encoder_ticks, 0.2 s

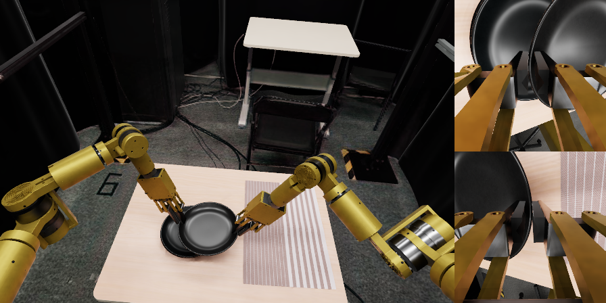R joints -28 87 55 -54 45 87 50, 508 17 95, 12 40 -91, -8 -91 -41, 8. L joints 8 66 -15 -59 -92 84 -43, 533 221 93, -4 -34 -94, -8 -94 34, 7. Camera -26 43 942, 74 3 -68, 8 -100 4
1734,3038,2675,1434,2562,3041,2621,8,2135,2795,1872,1382,1005,3009,1561,7

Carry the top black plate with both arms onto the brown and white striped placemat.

1725,3011,2675,1404,2580,3054,2610,0,2137,2806,1875,1365,1012,3000,1524,0
